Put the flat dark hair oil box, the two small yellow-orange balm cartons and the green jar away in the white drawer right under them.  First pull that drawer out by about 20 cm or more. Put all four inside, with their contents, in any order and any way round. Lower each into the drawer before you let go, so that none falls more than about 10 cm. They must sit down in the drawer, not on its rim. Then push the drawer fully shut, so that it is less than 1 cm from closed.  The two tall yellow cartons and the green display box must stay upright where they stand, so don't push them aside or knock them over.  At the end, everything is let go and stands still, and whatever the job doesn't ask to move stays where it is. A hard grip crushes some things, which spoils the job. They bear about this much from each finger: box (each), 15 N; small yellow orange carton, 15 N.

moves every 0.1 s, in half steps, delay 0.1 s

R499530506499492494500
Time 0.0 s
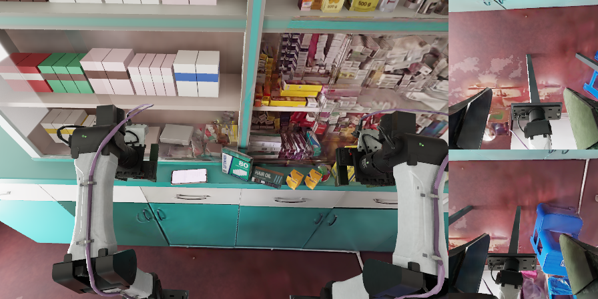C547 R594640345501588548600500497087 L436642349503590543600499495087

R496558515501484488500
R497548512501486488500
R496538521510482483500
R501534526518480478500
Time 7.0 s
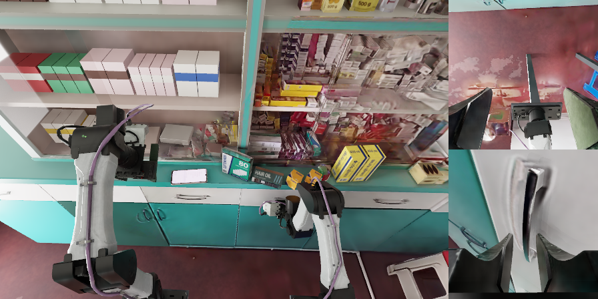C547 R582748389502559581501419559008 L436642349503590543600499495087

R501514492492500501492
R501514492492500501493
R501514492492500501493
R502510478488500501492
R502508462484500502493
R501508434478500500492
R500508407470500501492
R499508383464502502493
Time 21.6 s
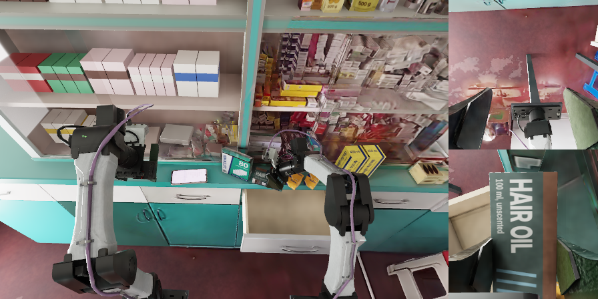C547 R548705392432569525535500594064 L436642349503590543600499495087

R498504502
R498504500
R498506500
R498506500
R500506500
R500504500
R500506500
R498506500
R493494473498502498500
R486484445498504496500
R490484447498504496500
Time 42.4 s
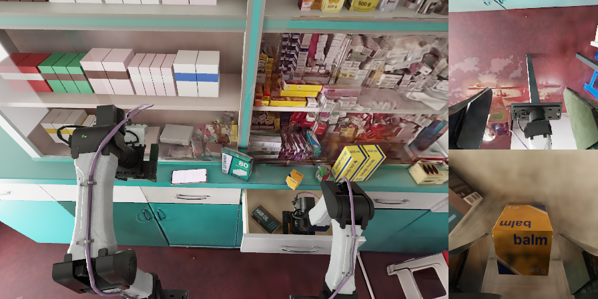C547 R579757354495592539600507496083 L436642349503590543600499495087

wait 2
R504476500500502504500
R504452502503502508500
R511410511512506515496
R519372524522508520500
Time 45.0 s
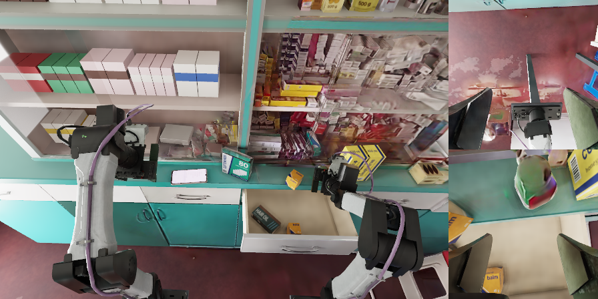C547 R606702385511558581599499487081 L436642349503590543600499495087

R513462531515502486500
R513462529515502486500
R513462529515502488500
R513464527515502488500
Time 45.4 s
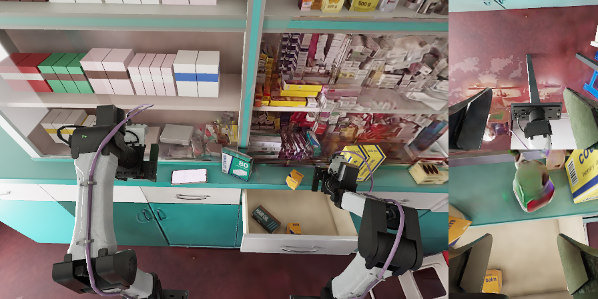C547 R606701386512557581599498487081 L436642349503590543600499495087

R511466525513500491500
R508476517509500493500
R505486510506500495500
R502496502
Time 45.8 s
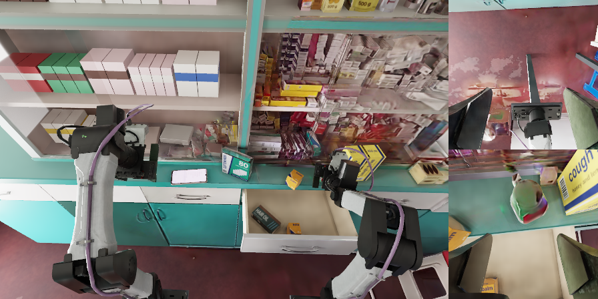C547 R608697389515552584599494487081 L436642349503590543600499495087

hold
hold
R498504496
R498504496
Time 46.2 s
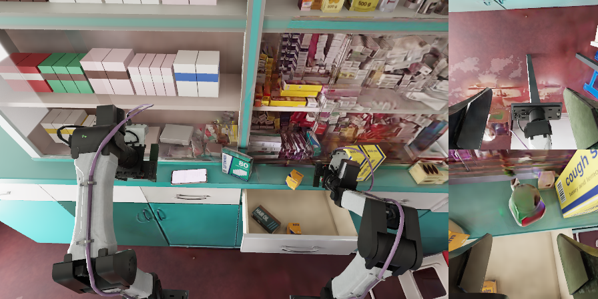C547 R608697390515551585599493486081 L436642349503590543600499495087

R498504496
R498504496
R498504496
R498504496
R498504496
R504514514500504500500
R507526531502506500500
R513538547504508500500
R517538559506508499500
R519524560510508499500
R519514560510506501500
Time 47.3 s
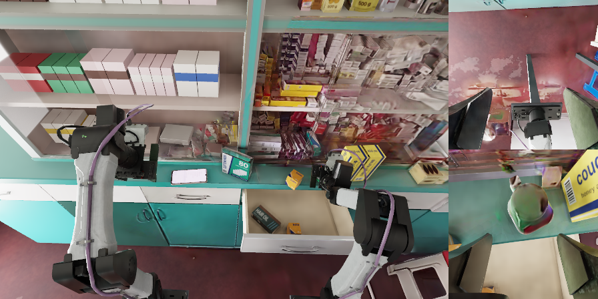C547 R608705394517553583599492485081 L436642349503590543600499495087

R516508551510506501500
R513506545508504501500
R509502529506504501495
R506498521506504501495
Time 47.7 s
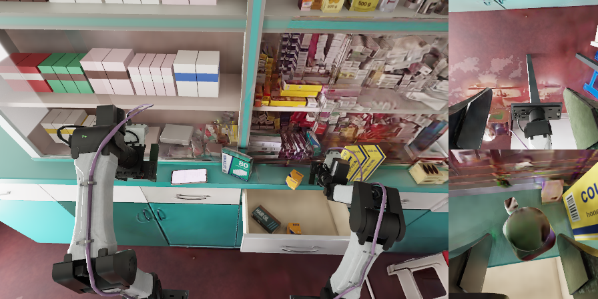C547 R610709401518551584598492484079 L436642349503590543600499495087

R506494513506504503490
R503494512504504504490
R503496512504504504490
R503498510502502504490
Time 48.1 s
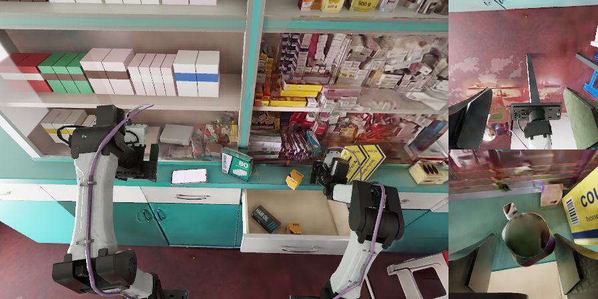C547 R610708402518550585598492484067 L436642349503590543600499495087

R503498508502502502490
R503498506502502502490
R502500502502502500490
R502500502500500500490
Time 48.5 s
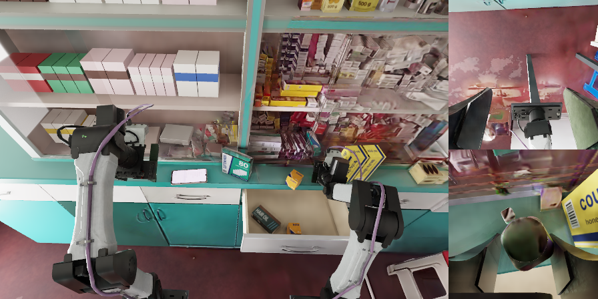C547 R611708403519549585598493482054 L436642349503590543600499495087

R500500500500500500490
R500500500500500500490
R500500500500500500495
R500500500500500500495
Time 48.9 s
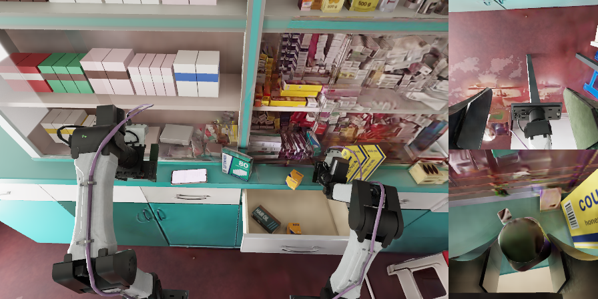C547 R611708403519549585598493482051 L436642349503590543600499495087

R500486484500500500495
R499470470500500500505
R497456456
R498442442
R499444456
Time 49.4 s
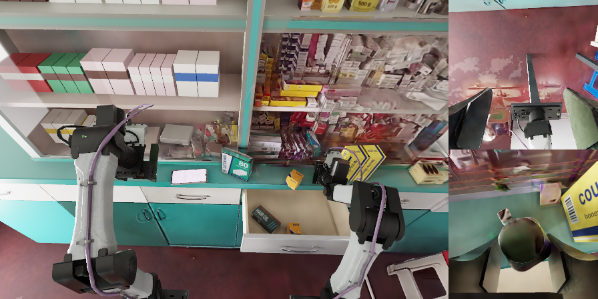C547 R610707399519551584598493482051 L436642349503590543600499495087

R501452472
R504472479
R504486479
R504484479
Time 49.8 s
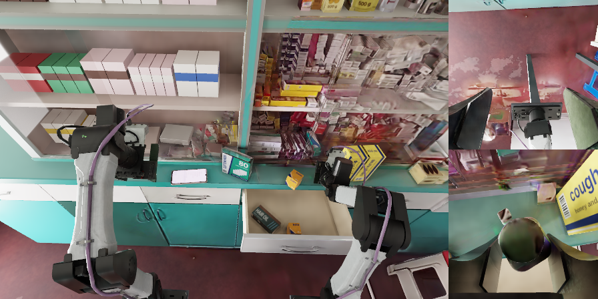C547 R610703398519549585598493482051 L436642349503590543600499495087

R504484481
R504482485
R503482494
R500490498
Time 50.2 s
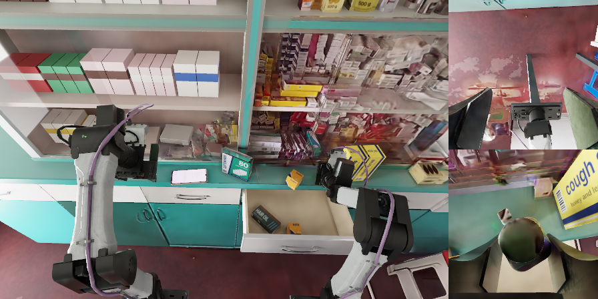C547 R611702396520549585598493481051 L436642349503590543600499495087

R496500498
R496506498
R498504498
hold
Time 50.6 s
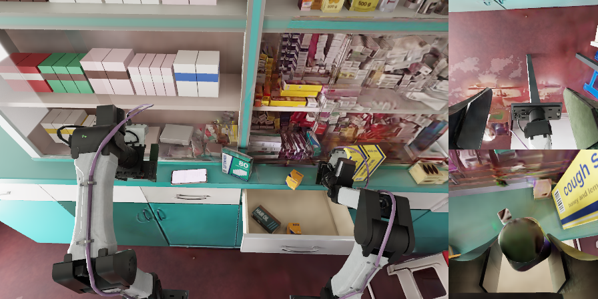C547 R610701395519549585598493482051 L436642349503590543600499495087

hold
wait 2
R507498475500510498500
R516498448500520498500
R526500427500530496500
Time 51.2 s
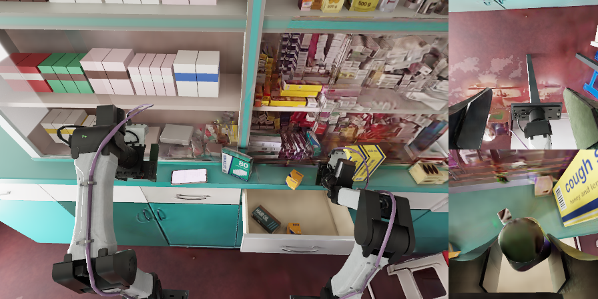C547 R610702393519551584598493482051 L436642349503590543600499495087

R538496423506540495500
R542492441508540495500
R546506445510546495500
R549516450511550495500
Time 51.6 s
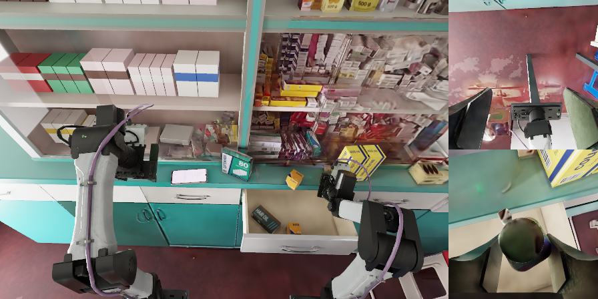C547 R612705379530554579595490471051 L436642349503590543600499495087

R542512461513544494500
R541524469513546494500
R540534479515548494500
R535538486514544496500
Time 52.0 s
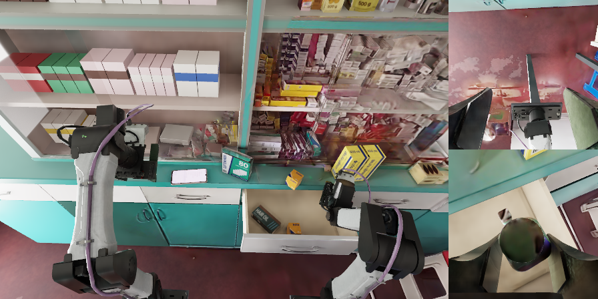C547 R617710371547551572587488452051 L436642349503590543600499495087

R529566485508544499500
R523576489508544499500
R519572494510542499500
R520576496510544497500
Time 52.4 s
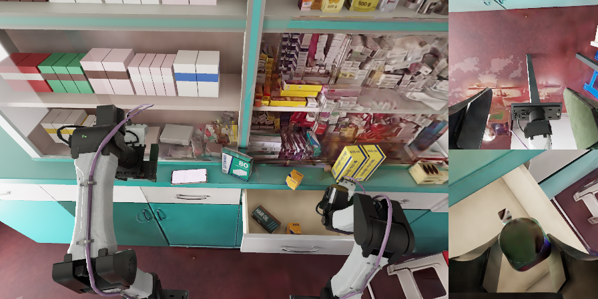C547 R620722368558553562578488438051 L436642349503590543600499495087

R521572504514546496500
R521568510516544496500
R520570514516544496500
R519570512515544494500
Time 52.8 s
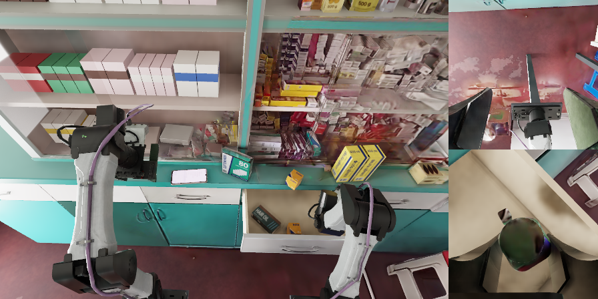C547 R621735367567553552567488426051 L436642349503590543600499495087

R517572510513542494500
R512556503511534495500
R512548497510528495500
R510542497508524495500
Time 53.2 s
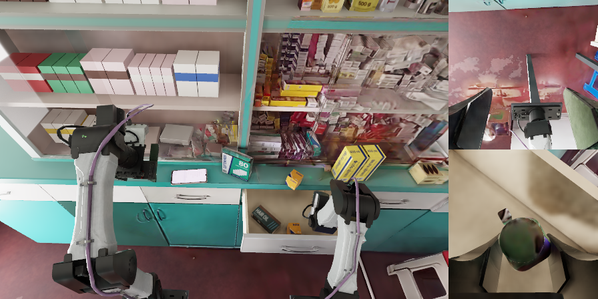C547 R622744368573552545557491418051 L436642349503590543600499495087

R508546497508522495500
R505546493504520496500
R503542492503518494500
R503536492501516494500
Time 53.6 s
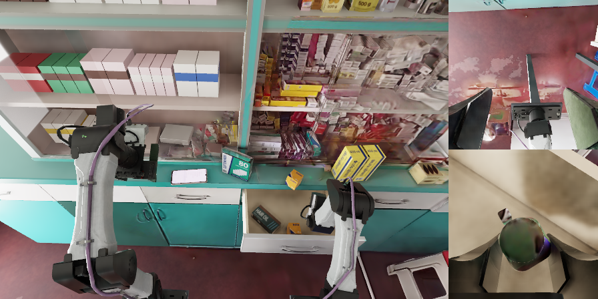C547 R623748369575551542552492415051 L436642349503590543600499495087

R503536492501514494500
R503534490501514494500
R503536488501514494500
R503534488499514494500
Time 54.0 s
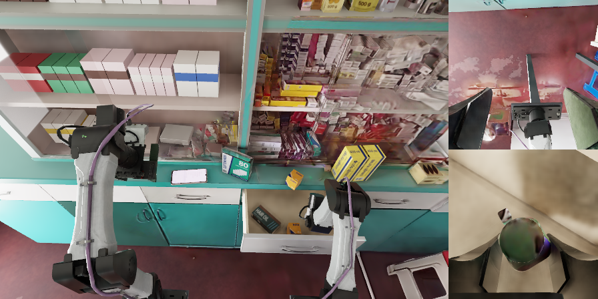C547 R623751369576551540550493414051 L436642349503590543600499495087

R503528488501512494500
R503522488499510494500
R502520486499510494500
R502520486499510494500
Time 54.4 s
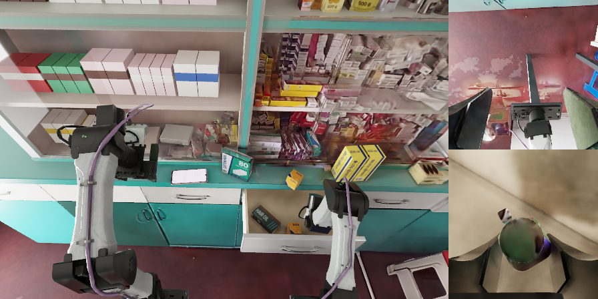C547 R623752370577550540549494413051 L436642349503590543600499495087

R502520486499510494500
R502520486499510494500
R500518486497508494500
R501508492500506496500
hold
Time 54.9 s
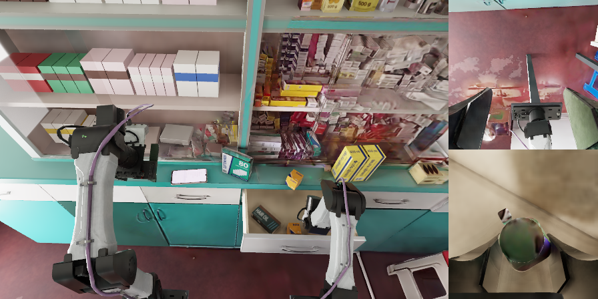C547 R623755368579549537546492412051 L436642349503590543600499495087

R504498502
hold
hold
hold
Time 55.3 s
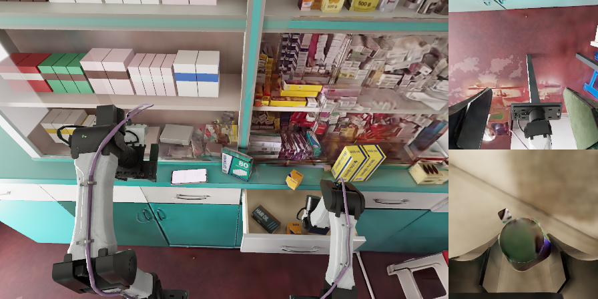C547 R624754368580548536545492411051 L436642349503590543600499495087

hold
R500502498498500500536
R500502498498500500536
R500502498498498500525
R498502496
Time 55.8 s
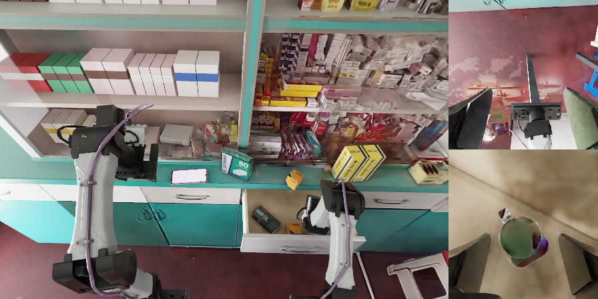C547 R624754369580548536545493411085 L436642349503590543600499495087

R498504496
R497504494
R497504494
R484488484494500503500
R471472473492500505500
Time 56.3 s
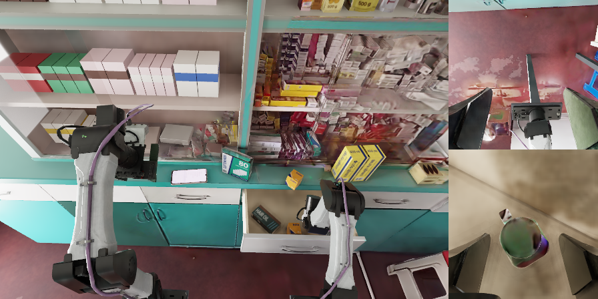C547 R624754369580547536545493411086 L436642349503590543600499495087

R450440463489500509500
R436402471489502511500
R436372485489502513491
R438368483486504516491
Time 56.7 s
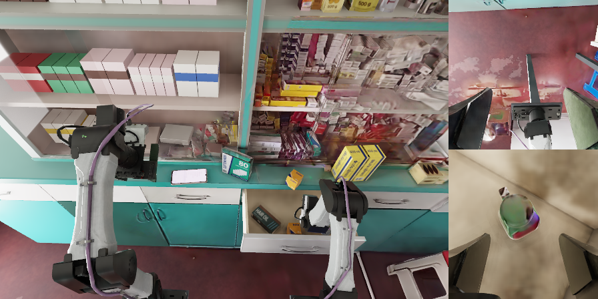C547 R615743367577553537548492412084 L436642349503590543600499495087

R447378472476502519493
R452386469470502521500
R454384481470498523500
R452378487473494525500
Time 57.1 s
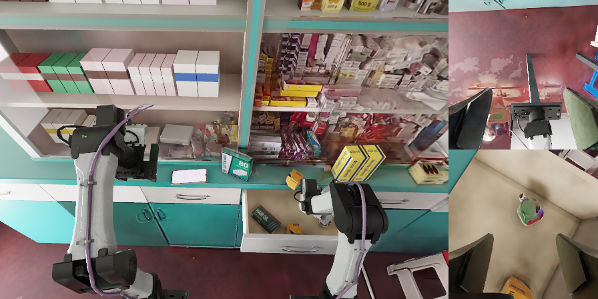C547 R608722369573559535548492413078 L436642349503590543600499495087

R452378487473490527500
R454376487473490529500
R451376491473486531500
R445374496475484533500
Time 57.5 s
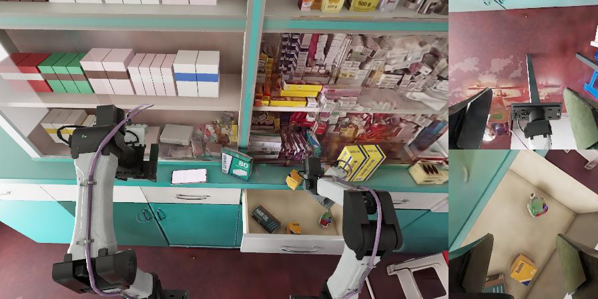C547 R603702375564569534553493416078 L436642349503590543600499495087

R437390499477482533500
R432406499477482533500
R422442503475480531500
R415480509473480529500
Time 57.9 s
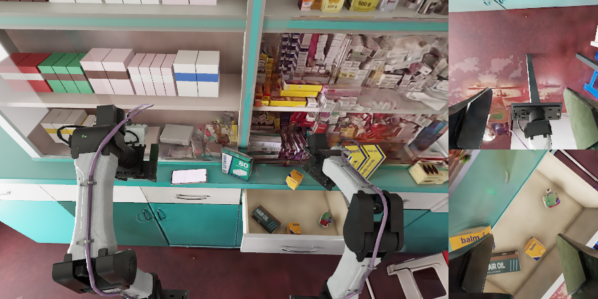C547 R595683383552576539560500420078 L436642349503590543600499495087

R431514496472484523500
R435532493472488519500
R443530496476492519500
R445522510484492516500
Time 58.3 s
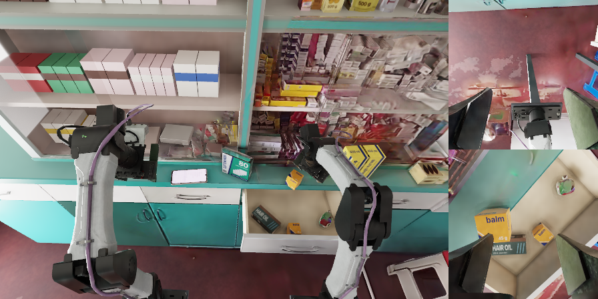C547 R587686386543583535565498424078 L436642349503590543600499495087

R449518508486494516500
R458518499485496514500
R463514496487498511500
R469514491489498511500
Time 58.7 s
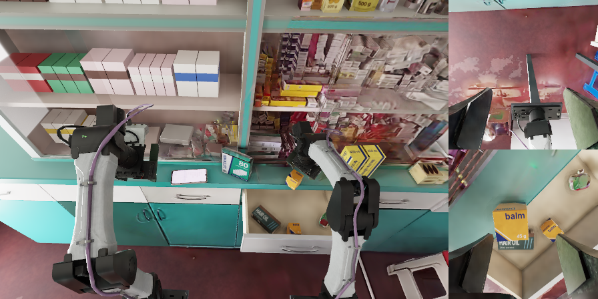C547 R581689392538586534568499427078 L436642349503590543600499495087

R471512489489498509500
R473510491489498509500
R473510493491498509500
R475510493491498509500
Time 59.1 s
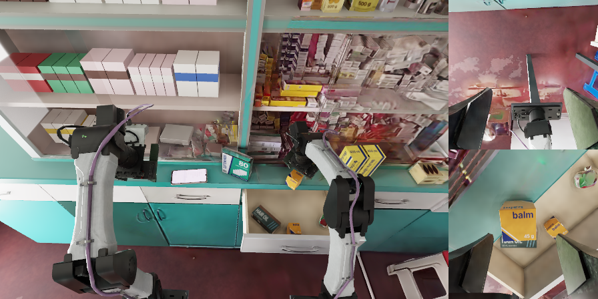C547 R579691393536587533569499428078 L436642349503590543600499495087

R475510491489498507500
R479506490491500507500
R480504486491500507500
R486500479491500507500
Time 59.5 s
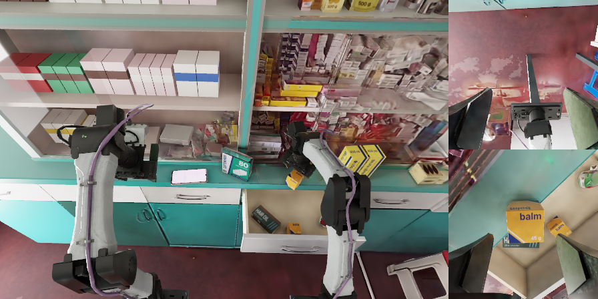C547 R577693394535588533570499428078 L436642349503590543600499495087

R486500479491500507500
R488500479490500505500
R488500481490500505500
R488498483492500505500
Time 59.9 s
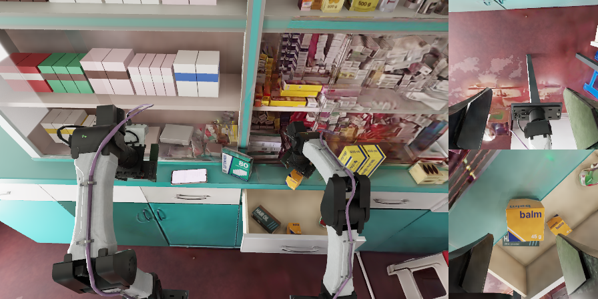C547 R577693393534589531570499428078 L436642349503590543600499495087

R491500489
R495502492
R500502496
hold
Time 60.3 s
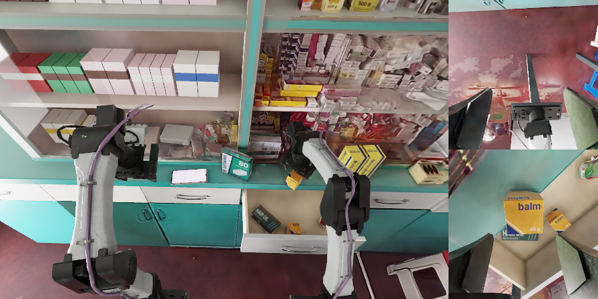C547 R576692392533590529570498428078 L436642349503590543600499495087

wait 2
R501520506
R501540510502496498500
R503560512
R506576513
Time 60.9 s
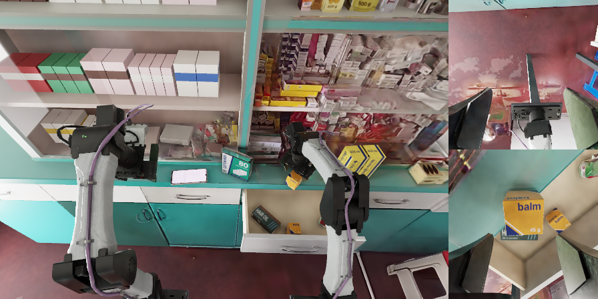C547 R576696391533590528570497428078 L436642349503590543600499495087

R508574519504496500500
R511566525506496499500
R513550525508496499500
R513542523508496499500
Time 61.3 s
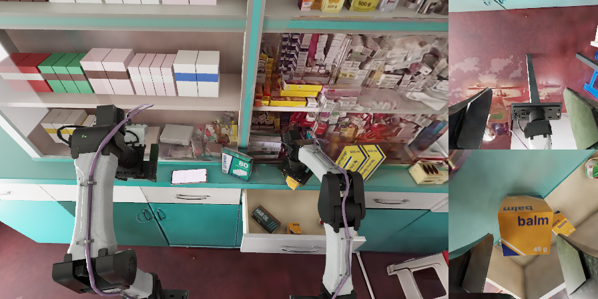C547 R575705392532591527570496429078 L436642349503590543600499495087

R512528517506496499495
R513520513506496499495
R513514509504496498490
R515512504504498498490
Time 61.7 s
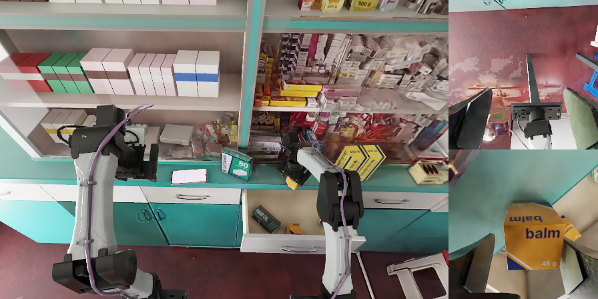C547 R575709394532590529571498429072 L436642349503590543600499495087

R515508504504498498490
R515508504502498498490
R513504505502498498490
R509500507504500500490
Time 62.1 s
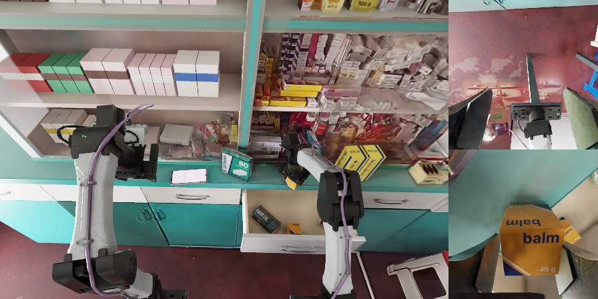C547 R576710394532590529571498430059 L436642349503590543600499495087

R504500504502500500490
R502498502502500500490
R500496502502500500490
R500496502502500500491
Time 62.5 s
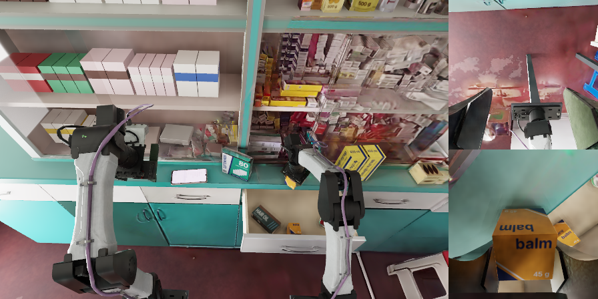C547 R577710394532590530571498430049 L436642349503590543600499495087

R500496500502500500495
R500496500502500500495
R498482486500500500495
R499466470500500500505
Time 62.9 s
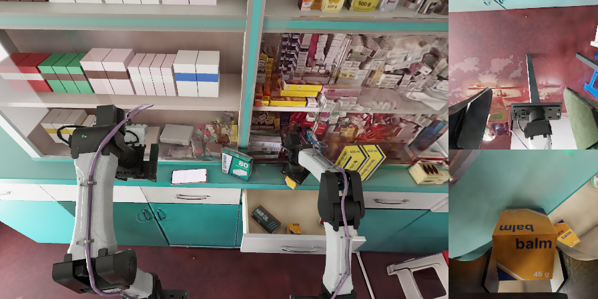C547 R577710394532590530571498430049 L436642349503590543600499495087

R497452456
R498438446
R496438462
R496444478
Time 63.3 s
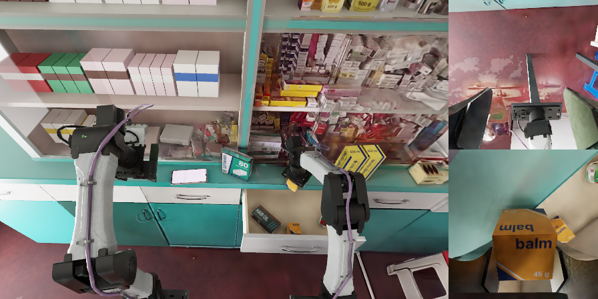C547 R577707389532590530571498430049 L436642349503590543600499495087

R496460486
R498472484
R498472484
R498472484
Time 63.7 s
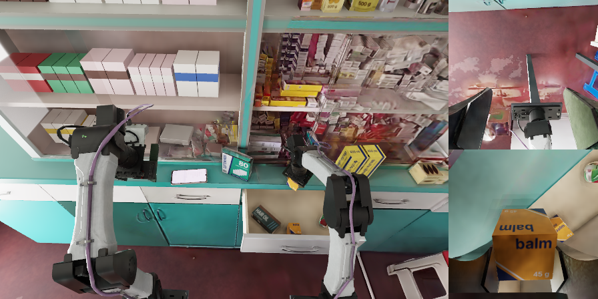C547 R577706389532590531571498430049 L436642349503590543600499495087

R499472488
R497476492
R498486498
R496494502
